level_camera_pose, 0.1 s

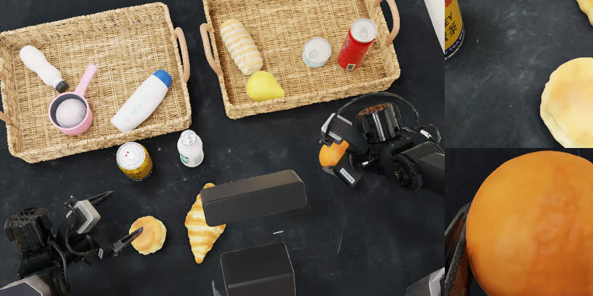R 232 1076 301, -39 88 29, 61 1 79, 66. L -193 1054 180, 72 39 57, 65 -8 -76, 93. Camera 1142, 0 96 28, 100 0 0
R558769325461588529561501579066 L452764295572539557565492424093

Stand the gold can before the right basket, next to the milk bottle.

R557765326460586531561500579025 L452761298567543561570493429094
